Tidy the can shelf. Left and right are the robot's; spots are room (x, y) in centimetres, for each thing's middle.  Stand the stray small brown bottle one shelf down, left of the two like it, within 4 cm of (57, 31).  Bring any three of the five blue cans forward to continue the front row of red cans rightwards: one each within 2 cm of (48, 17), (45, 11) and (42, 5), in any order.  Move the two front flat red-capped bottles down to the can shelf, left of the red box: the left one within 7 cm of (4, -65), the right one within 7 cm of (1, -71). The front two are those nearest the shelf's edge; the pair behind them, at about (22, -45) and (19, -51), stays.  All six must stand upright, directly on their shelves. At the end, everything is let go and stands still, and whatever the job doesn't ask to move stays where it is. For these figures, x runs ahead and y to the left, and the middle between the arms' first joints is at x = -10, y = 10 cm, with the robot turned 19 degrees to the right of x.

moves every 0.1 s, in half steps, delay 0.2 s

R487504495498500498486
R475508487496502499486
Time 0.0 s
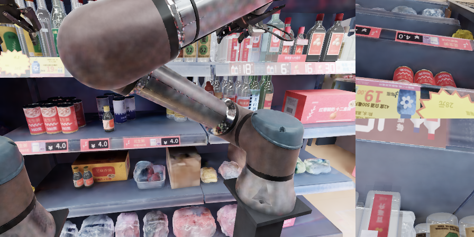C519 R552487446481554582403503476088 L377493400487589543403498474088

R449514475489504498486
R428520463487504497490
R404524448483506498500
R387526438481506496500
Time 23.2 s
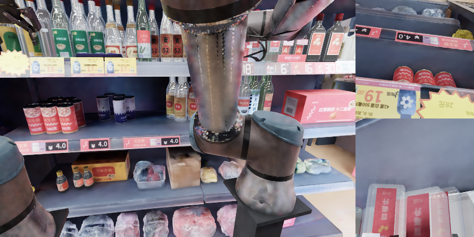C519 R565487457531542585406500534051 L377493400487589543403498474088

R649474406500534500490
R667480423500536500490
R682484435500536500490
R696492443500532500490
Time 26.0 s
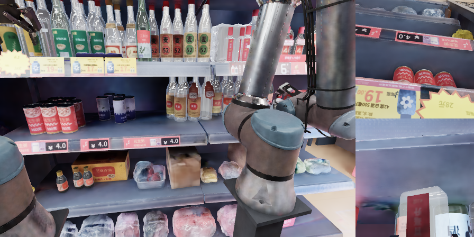C519 R622562458499542591400501498050 L377493400487589543403498474088

R492528520
R494520512
R497512507
R499508504
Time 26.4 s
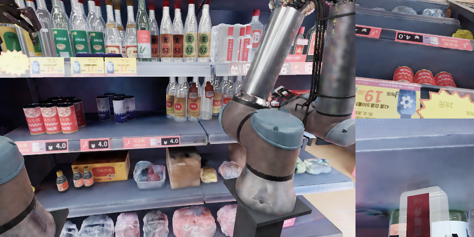C519 R620566462498542591400501497050 L377493400487589543403498474088

R498504502
hold
hold
hold
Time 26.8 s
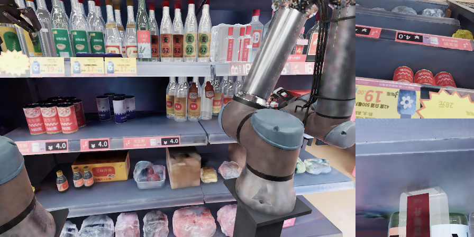C519 R620567463498542591400501497051 L377493400487589543403498474088

hold
R500502500500500502515
R500502500500500502515
R500502500500500500515
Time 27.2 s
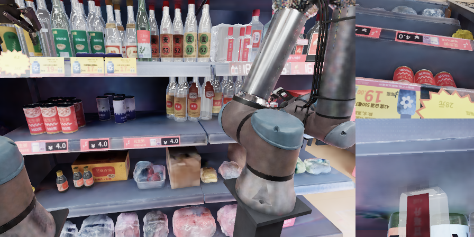C519 R620567463498542591400501497051 L377493400487589543403498474088

R500502500500500500515
R501496487500500500514
R500490475
R500484457
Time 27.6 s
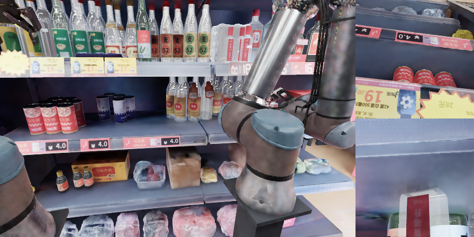C519 R620567463497542591400500497065 L377493400487589543403498474088

R501478442
R504472436498500500507
R507466433498500500507
R509458432494500501507
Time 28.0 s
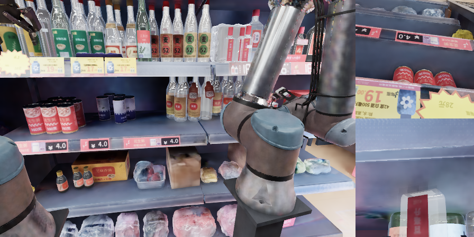C519 R620566458497543590400500497065 L377493400487589543403498474088

R509450434494500501507
R507440433492500500500
R505430433490502500500
R500418430487502499500
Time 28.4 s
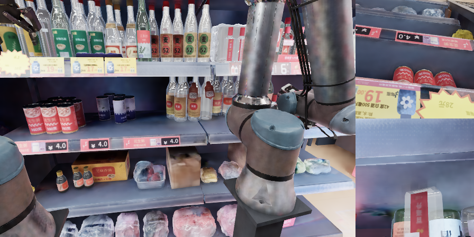C519 R621562451497544590400499497072 L377493400487589543403498474088

R496406429485504499500
R489388425483504498500
R483372424481506498500
R472348422477508499500
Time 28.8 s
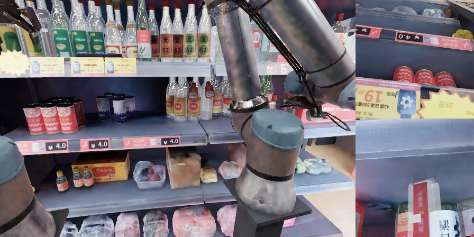C519 R622552442498549587400499498072 L377493400487589543403498474088

R462330425475508500500
R448314436475510500500
R436304447475512500500
R420304473480514501500
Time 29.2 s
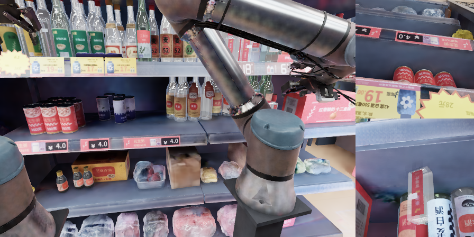C519 R620536433500556583400499501072 L377493400487589543403498474088

R409308496482518500500
R394326531492518500500
R382344560500518498500
R375374580512516497500
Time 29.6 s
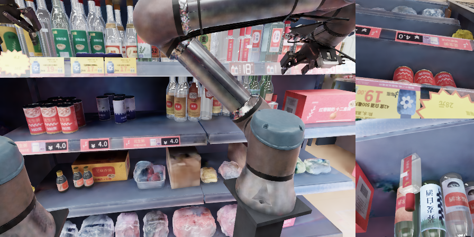C519 R612512429504564577400499506072 L377493400487589543403498474088

R374398593519514496500
R383422589523508495500
R393444580525506494500
R414460563521502495500
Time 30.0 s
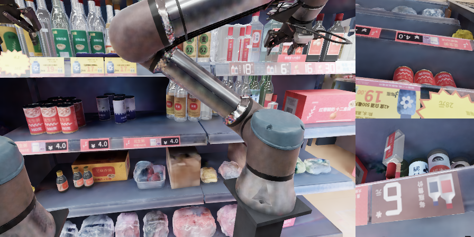C519 R598496437511562578401500514072 L377493400487589543403498474088

R433472548519500496500
R456484531514500497500
R472490519508500498500
R484496510
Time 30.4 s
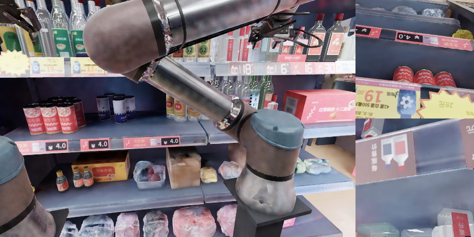C519 R588491446513555583401501515072 L377493400487589543403498474088

R493498504
R497500503
hold
hold
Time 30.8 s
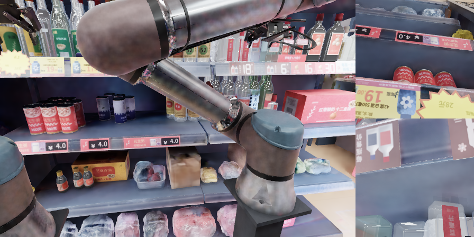C519 R585490447513552584401501515072 L377493400487589543403498474088

hold
hold
hold
hold
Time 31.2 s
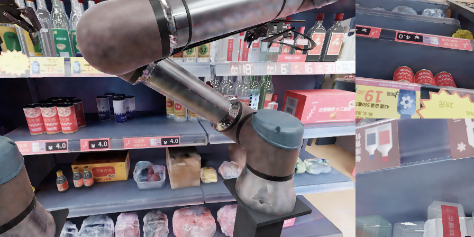C519 R585490448514552584401501515072 L377493400487589543403498474088

R495500505502500500500
R491498512506498499500
R479498525510498500500
R470496538514496499500
R462496550516496498500
R460496556518496498500
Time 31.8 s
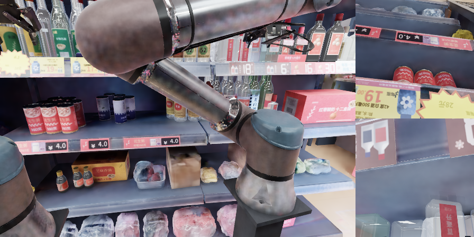C519 R584490449513551585401501515072 L377493400487589543403498474088

R465502561516496498500
R474508564512498499500
R486514563508498500500
R493520559
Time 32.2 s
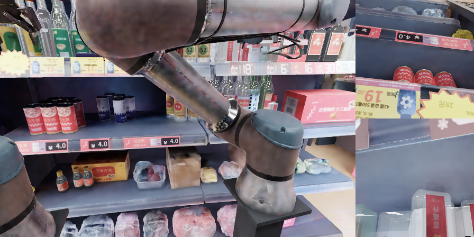C519 R580490455512545589401501513072 L377493400487589543403498474088

R497518548
R500516537
R500512527500500500460
R500506518500500500460
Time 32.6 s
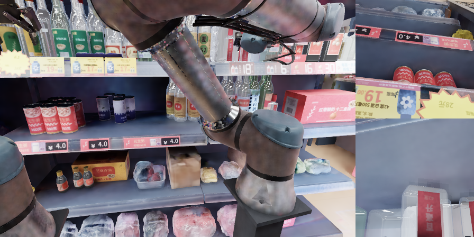C519 R579492462512543590401500513072 L377493400487589543403498474088

R500504510500500500460
R499500506
R500498502502500500460
R500498502500500500460
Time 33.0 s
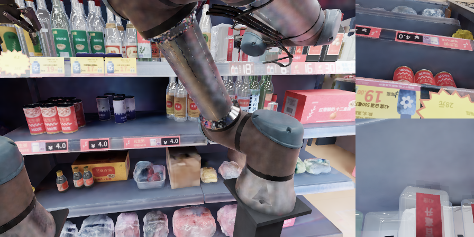C519 R579493465512543590401500513056 L377493400487589543403498474088

R500492500500500500460
R500486500500500500460
R500478500
R500470500
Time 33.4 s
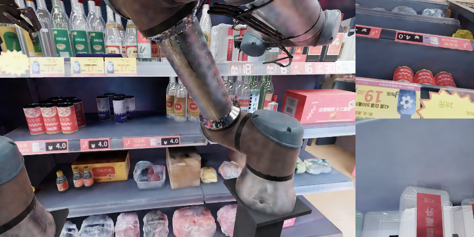C519 R579493465511543590401500513051 L377493400487589543403498474088

R500474500
R500480500
R500486500
R498492498
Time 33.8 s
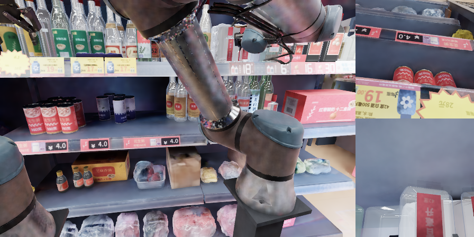C519 R579491465511543590401500513051 L377493400487589543403498474088

R498494498
hold
hold
hold
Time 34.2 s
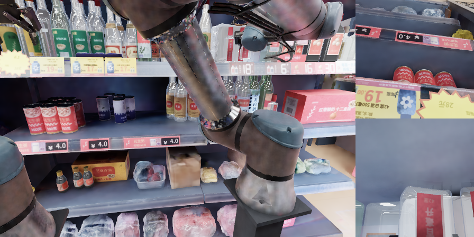C519 R579489465512543590401500513051 L377493400487589543403498474088

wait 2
R514498491500502500490
R527494482
R555486461500508500490
R579480443500510500490
R610472423500516500490
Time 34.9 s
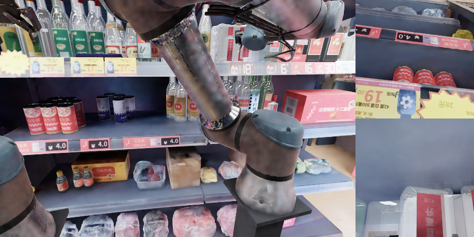C519 R580489464512542590401500513051 L377493400487589543403498474088

R633464408502520500490
R649464398502522500490
R660464391502524500490
R667478388502524500490
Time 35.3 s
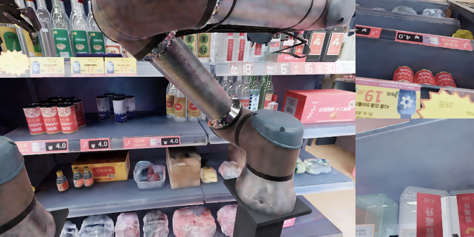C519 R592486456517543589402500519051 L377493400487589543403498474088

R672490382502524500490
R665522388502520500490
R656548392502516500490
R639592408502506500490
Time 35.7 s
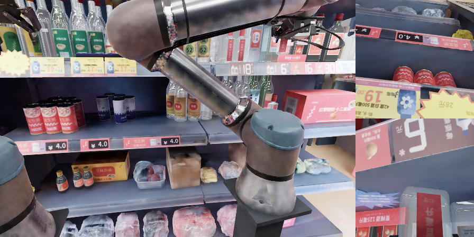C519 R611484443525543586404500528051 L377493400487589543403498474088

R624630424502498500490
R603664450502490500490
R587688470502484502490
R570704494502480502490
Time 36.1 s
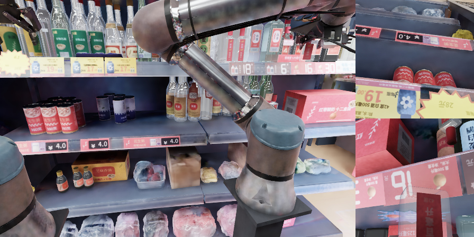C519 R629493431529543586405501531051 L377493400487589543403498474088

R558712511502476502490
R543714535502472500490
R533714554500470500490
R519698576500468500490
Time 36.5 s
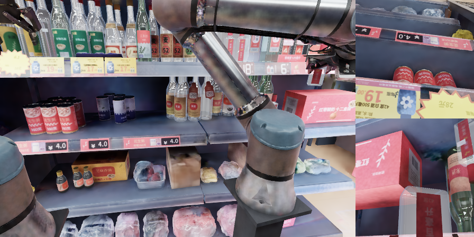C519 R639516429522543588403500524051 L377493400487589543403498474088

R511684592500468500490
R501662611500468502490
R496644624500470502490
R491624631500472500490
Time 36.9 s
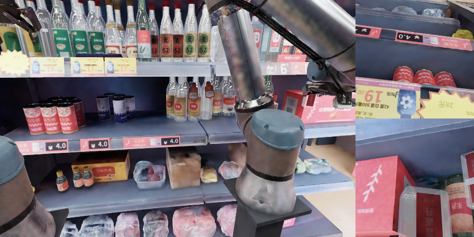C519 R643540437510543590401500511051 L377493400487589543403498474088

R488608634500476500490
R490590625500480500490
R490578615500484500490
R491564592500490500490
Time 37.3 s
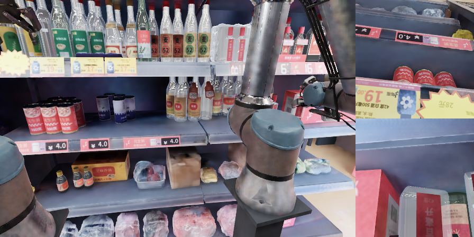C519 R643555452499543590400500499051 L377493400487589543403498474088

R492554574500494500490
R495544550
R497536533
R498524519
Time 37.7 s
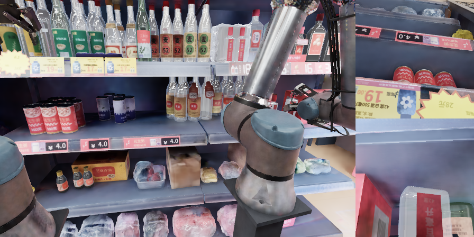C519 R641564464495543590400500494051 L377493400487589543403498474088

R498516511
R499508506
R500504502
hold
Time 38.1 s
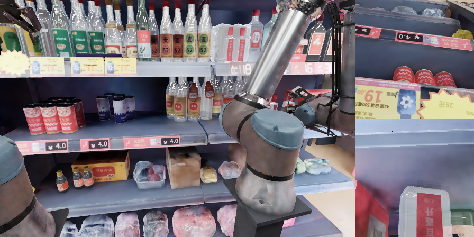C519 R641567467495543590400500494051 L377493400487589543403498474088

hold
hold
R500502500500500500515 L513514493
R500504500500500500515 L526528488502502500500
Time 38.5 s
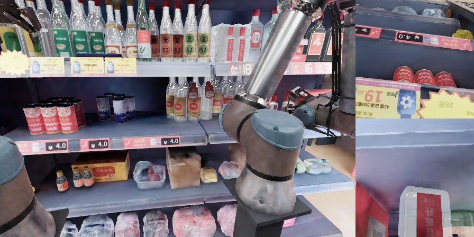C519 R641567467494543590400500494051 L377493400487589543403498474088

R500504500500500500515 L548556477504502501500
R500502500500500500515 L569580468506504501500
R500494484500500500514 L590610465509506502500
R502486465 L606636463511506502500
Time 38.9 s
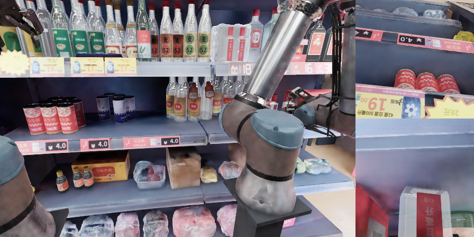C519 R641567467494543590400500494059 L380497399487589543403498474088

R506476437500500500522 L614656470511508502500
R509468414500500500522 L617668475513508501500
R521464403500500500522 L616678486511508502500
R530460397502500500522 L616684494511508502500
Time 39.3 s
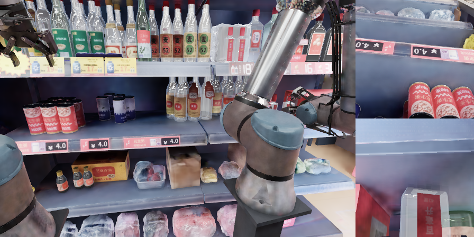C519 R642566464494543590400500494066 L392511394488587547403499477088

R533464410502500500510 L615686510511506504500
R533468423 L616684523511504504500
R525476447 L614680541512500508500
R517484465 L616672557512496508500
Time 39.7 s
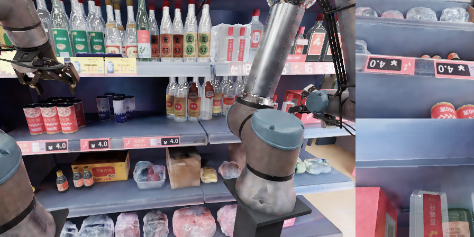C519 R645562452494543590400500493088 L406533394488585551402499480088

R510490481 L610658575512492509500
R506494490 L601646590513492511500
R503496495 L584624600515492511500
R502496498 L572608609517494511500
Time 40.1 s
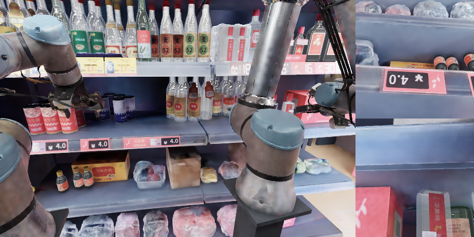C519 R647560447494542590400500493088 L420554400485582555402496479088

L553586613520500508500
L537572615522504505500
L522554612523508503500
L511540610525512500500
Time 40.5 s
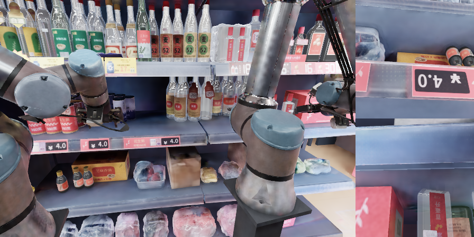C519 R647560447494542590400500494088 L430567413480578560403494476088

L499524603526516498500
L492512598528520498500
L485500594533524499500
L481490588534526498500
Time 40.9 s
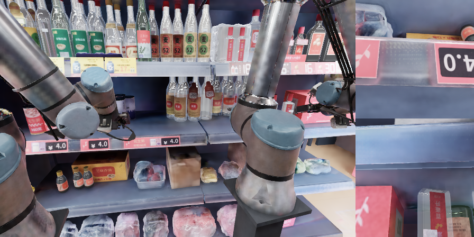C519 R647560447494542590400500494088 L432572426483571568402496480088

L477480585540528497500
L473470586543530498500
L469462587547532497500
L467456590551534499500
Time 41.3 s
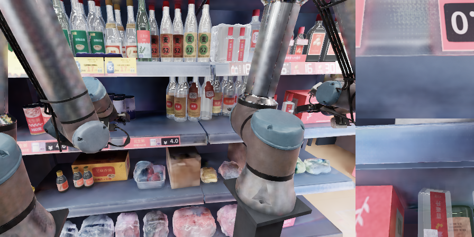C519 R648560447495542591400501494088 L430572437492562578400499490088

L470456585547530499500
L475458580543526500500
L480468558531518501500
L488480538520512499500
